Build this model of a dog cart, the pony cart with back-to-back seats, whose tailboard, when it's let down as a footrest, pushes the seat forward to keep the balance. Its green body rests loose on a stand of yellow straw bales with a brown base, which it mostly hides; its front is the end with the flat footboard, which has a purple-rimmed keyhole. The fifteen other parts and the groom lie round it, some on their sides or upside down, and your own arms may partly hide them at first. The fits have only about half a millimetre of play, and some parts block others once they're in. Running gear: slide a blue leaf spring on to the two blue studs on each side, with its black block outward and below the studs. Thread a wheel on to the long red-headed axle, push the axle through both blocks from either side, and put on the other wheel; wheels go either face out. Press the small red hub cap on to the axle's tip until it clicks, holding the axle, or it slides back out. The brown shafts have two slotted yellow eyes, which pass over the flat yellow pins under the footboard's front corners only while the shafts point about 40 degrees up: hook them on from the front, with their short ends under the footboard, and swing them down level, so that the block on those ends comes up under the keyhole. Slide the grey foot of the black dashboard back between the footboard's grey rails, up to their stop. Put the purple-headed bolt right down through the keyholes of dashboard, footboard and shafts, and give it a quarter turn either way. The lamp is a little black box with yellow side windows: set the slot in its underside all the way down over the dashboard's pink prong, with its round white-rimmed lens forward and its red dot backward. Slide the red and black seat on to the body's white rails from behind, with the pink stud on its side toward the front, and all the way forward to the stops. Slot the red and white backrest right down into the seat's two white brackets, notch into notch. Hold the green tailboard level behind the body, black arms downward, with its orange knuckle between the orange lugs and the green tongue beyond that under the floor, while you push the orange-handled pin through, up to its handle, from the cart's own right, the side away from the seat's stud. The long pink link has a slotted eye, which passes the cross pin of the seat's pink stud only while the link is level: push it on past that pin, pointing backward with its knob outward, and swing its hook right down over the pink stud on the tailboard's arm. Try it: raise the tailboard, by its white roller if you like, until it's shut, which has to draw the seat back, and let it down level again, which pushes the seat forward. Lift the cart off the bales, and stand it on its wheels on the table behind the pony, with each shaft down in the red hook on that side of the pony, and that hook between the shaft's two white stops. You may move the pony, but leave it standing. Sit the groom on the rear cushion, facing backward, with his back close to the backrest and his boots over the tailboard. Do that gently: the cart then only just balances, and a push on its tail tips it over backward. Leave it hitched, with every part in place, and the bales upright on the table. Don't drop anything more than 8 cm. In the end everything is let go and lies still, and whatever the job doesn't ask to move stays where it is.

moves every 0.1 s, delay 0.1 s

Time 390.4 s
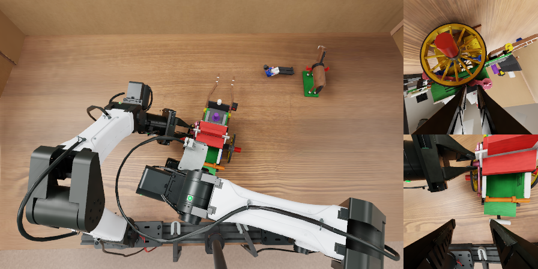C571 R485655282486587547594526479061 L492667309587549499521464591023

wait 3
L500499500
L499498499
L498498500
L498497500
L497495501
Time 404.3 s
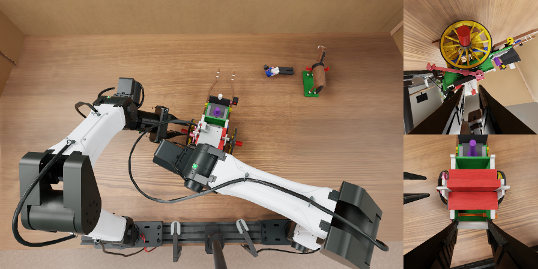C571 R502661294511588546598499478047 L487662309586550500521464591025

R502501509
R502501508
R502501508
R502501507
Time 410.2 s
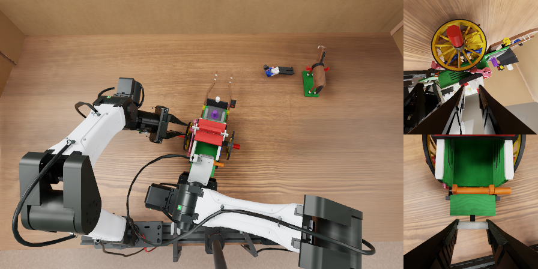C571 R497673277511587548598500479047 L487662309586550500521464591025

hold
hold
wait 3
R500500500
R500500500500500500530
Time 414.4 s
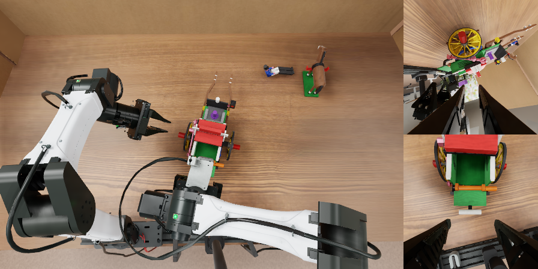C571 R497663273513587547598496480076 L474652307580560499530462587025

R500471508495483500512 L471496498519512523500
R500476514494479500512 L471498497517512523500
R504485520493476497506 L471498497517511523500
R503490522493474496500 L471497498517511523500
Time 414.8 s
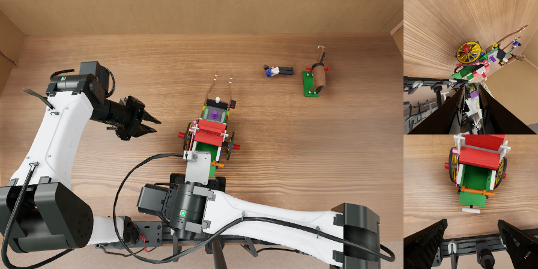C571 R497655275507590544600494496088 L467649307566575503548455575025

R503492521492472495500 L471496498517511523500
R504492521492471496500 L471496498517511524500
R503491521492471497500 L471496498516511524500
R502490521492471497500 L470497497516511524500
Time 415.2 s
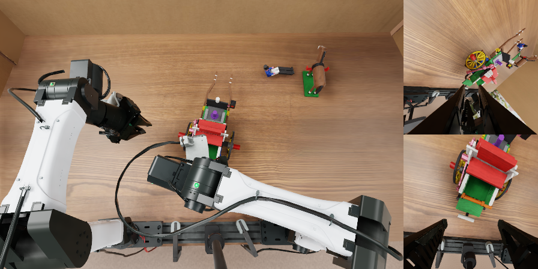C571 R498655282503593537597489520088 L460647305550586510564455562025

R501489520493470497500 L471499497515511524500
R501489520493470498500 L471501495513511524500
R502491519492470497500 L470503492511511525500
R503493519491471496500 L468504492511510525500
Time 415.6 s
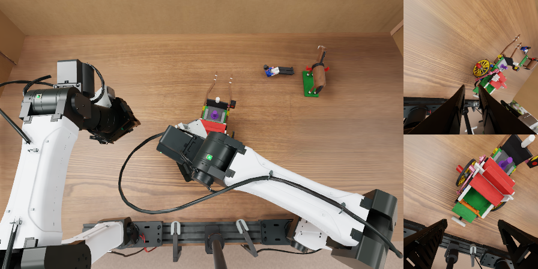C571 R499651289497595530588488546088 L452643306533591523578460547025

R501495519491471495500 L468504492511510525500
R501498519490471495500 L468503491511510525500
R501498519490470495500 L467502491510510525500
R500497519491471496500 L466502492510510525500
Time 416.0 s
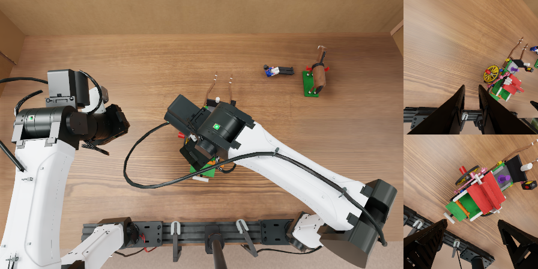C571 R501647295496598521572488568088 L445641305516592536590471533025

R500496519491471497500 L466501492509510525500
R500497519491471497500 L467502492508509525500
R501499520491471497500 L470502492506508522500
R501501520491471497500 L474504493504507519500
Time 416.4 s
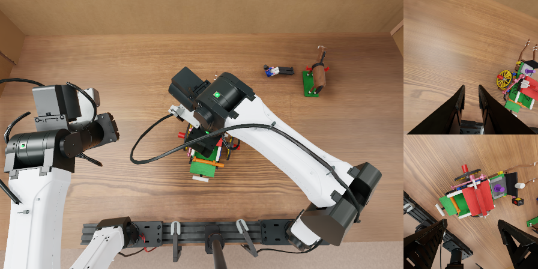C571 R503644301498599512551491586088 L437638304501587550597486522025

R500513517491474498500 L481507494501505514500
R499522515492479499500 L488509495498503509500
R499526510493483499500 L492510496497501506500
R498520507495488500500 L493510497497500504500
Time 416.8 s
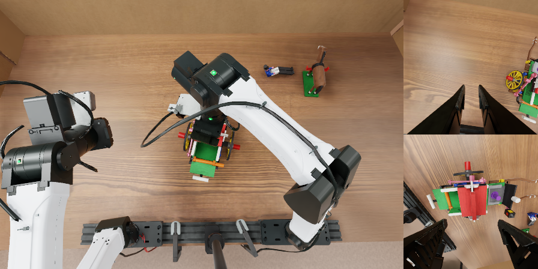C571 R504647306501600504529496596088 L433636303495584554599496516025

R498517504496493501500 L493510497497499504500
R500518502496497501500 L493509497497499504500
R501521501496499501500 L494507498497499503500
R503524498495500500500 L496505499
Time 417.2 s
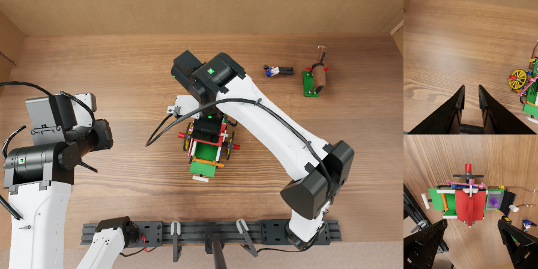C571 R502649308499600505520496598088 L432638302493584553599498516025

R504523496494501499500 L498504500
R504521496494501499500 L499503500
R504521496495501500500
R504520496495501500500
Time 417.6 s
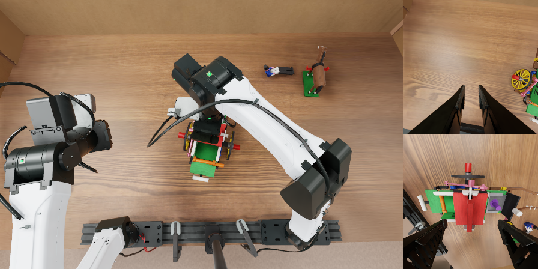C571 R502653308499600504519496598088 L431638302491585552599500517025

R505516495495501499500
R504512496495502500500
R504511497495502500500
R504511497496502500500
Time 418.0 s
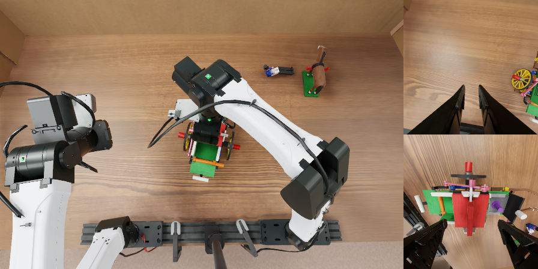C571 R502654308500600504519496598088 L431639302491585552599500517025

R504511497496502500500
R503510497496501500500
R502506497
R500504499
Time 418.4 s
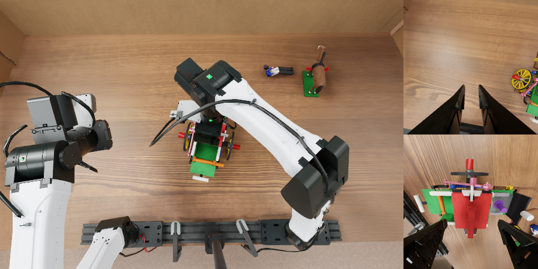C571 R503656308500600501520499598088 L431639302491585552599500517025

R500503499
hold
hold
hold
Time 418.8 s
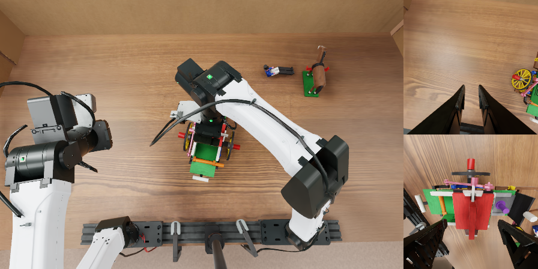C571 R503657307499600500521500598088 L431639302491585552599500517025

hold
R501506501
R501511501500501499500
R502512501
R502508500
R502506500
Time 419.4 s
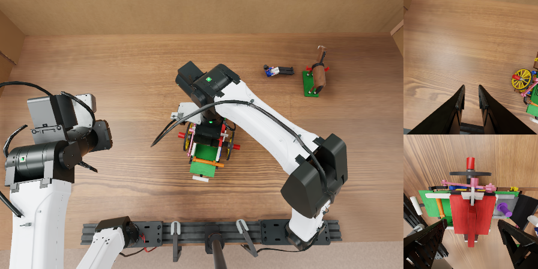C571 R503660307499600500521500598088 L431639302491585552599500517025

R501506501
R501507501
R501508501
R502507500
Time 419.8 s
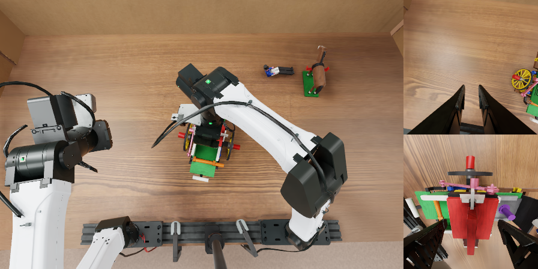C571 R503662308499600500521500598088 L431639302491585552599500517025

R502504500
R501501500
hold
hold
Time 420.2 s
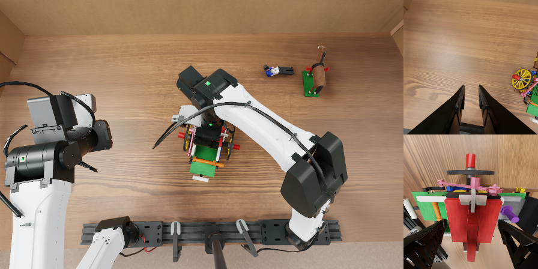C571 R503664307500600499521501598088 L431639302491585552599500517025

R501500501501501499460
R501500501501501499460
R501500501501501499460
R501500501501501499460
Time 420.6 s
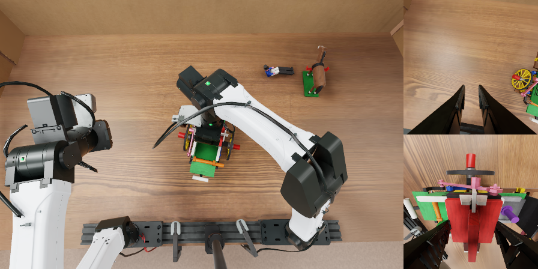C571 R503664307499600499521501598071 L431639302491585552599500517025

R501500501501501499460
hold
hold
hold
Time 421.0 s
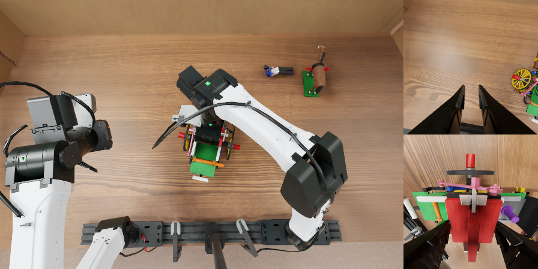C571 R503664307500600499521501598071 L431639302491585552599500517025

hold
R500498500
R501495499500500499490
R501491499
R500486500
R500474500
R499463502
R498451503503499503490
R497441505505499505490
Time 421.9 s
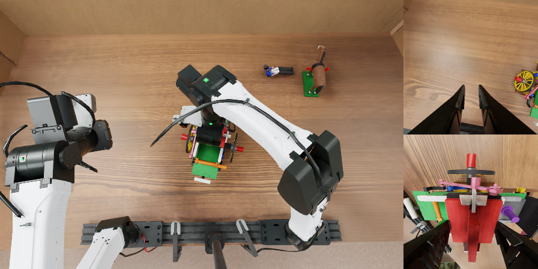C571 R505661306505600494522504597071 L431639302491585552599500517025

R502438505506498506490
R508441505507498507490
R519452504507498507490
R529458501506497507490
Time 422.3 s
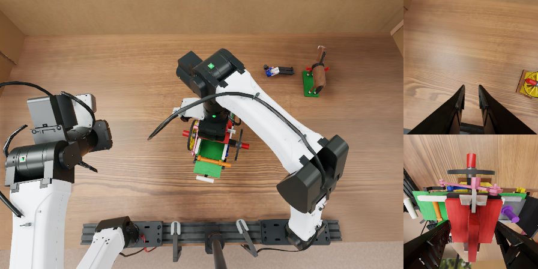C571 R507650305506600494523505597071 L431639302491585552599500517025

R536460499507495507490
R541461494508494507490
R542465492508493507490
R543470492507493506490
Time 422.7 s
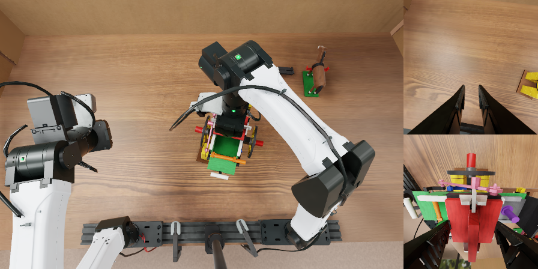C571 R519646306504600494524505597071 L431639302491585552599500517025

R546473493506493504490
R546475494506492504490
R544478495507491504490
R543481496507491504490
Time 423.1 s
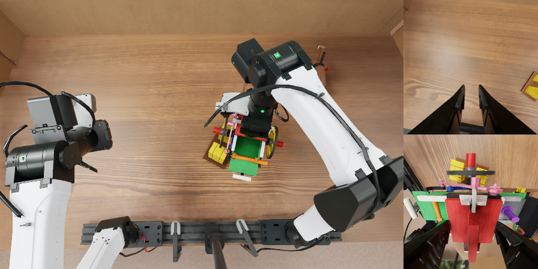C571 R533645305502600493522506597071 L431639302491585552599500517025

R542483497507491503490
R541485498506491503490
R541487498506490503490
R540488499507490503490
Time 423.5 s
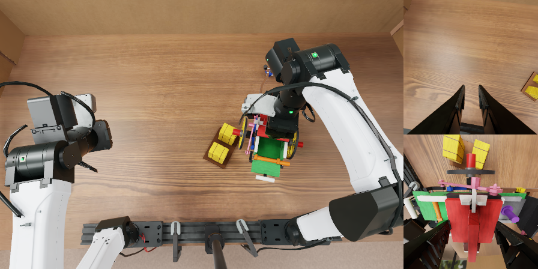C571 R548645305501600492520507598071 L431639302491585552599500517025

R539487500508490503490
R538487499508490502490
R539487499508490502490
R539487500508490501490
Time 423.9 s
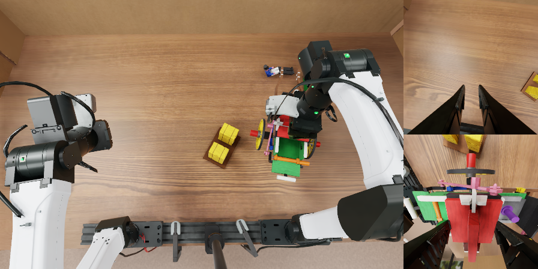C571 R562648305500600492518508598071 L431639302491585552599500517025

R539487500507490501490
R538487500507490501490
R538487500507490500490
R539489501507491500490
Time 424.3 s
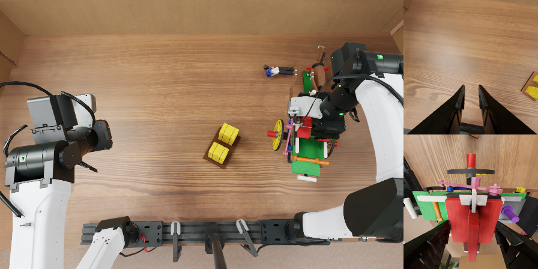C571 R575649306499600493516507599071 L431639302491585552599500517025

R539491503506491500490
R539493505505491500490
R537496513504492500490
R533495520505492499490
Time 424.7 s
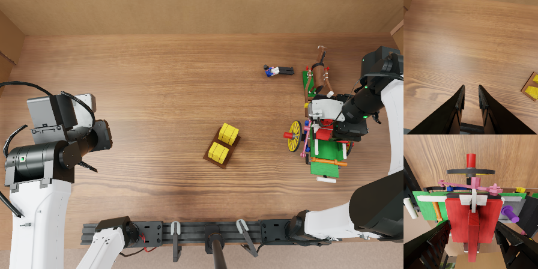C571 R588651305498600495514506599071 L431639302491585552599500517025

R523489521507493498490
R516487523509493498490
R511486524509495498490
R510488524508496499490
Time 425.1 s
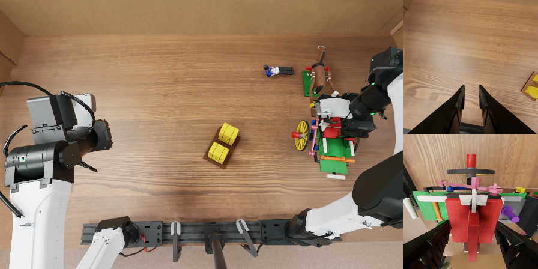C571 R597656309498600492510508599071 L431639302491585552599500517025

R509488523508497499490
R507485519508497498490
R505483517508497498490
R504483517509497498490
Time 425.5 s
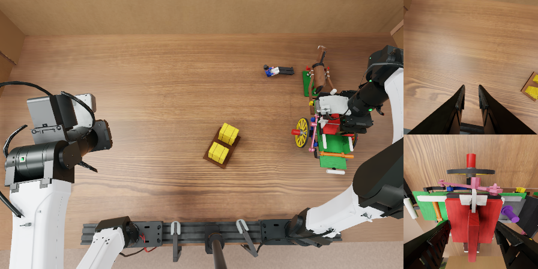C571 R598659312498600492509508599071 L431639302491585552599500517025

R504484518509497498490
R503486518508497499490
R501487517507497499490
R501485516507497499490
